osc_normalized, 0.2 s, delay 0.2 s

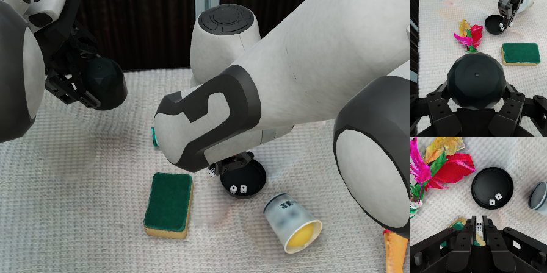R 423 -15 87, -1 2 -100, -69 -72 0, 9. L 539 181 161, -8 -57 -82, -99 14 0, 69. Camera -121 19 955, 57 -2 -82, -3 -100 0

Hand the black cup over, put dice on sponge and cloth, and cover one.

[-0.043, 0.098, -0.068, -0.005, -0.002, -0.004, 0.99, 0.000, 0.000, 0.000, 0.000, 0.000, 0.000, -0.18]
